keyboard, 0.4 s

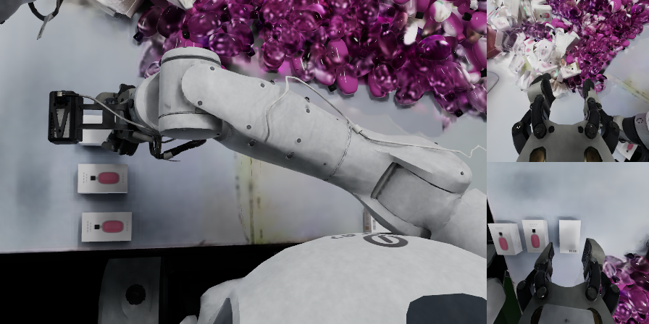R -54 791 149, -46 89 -1, -2 0 100, 57. L -21 613 350, 61 61 50, 63 0 -78, 56. Camera 857, 21 97 12, 98 -21 0

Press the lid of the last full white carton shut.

R> r10 x1
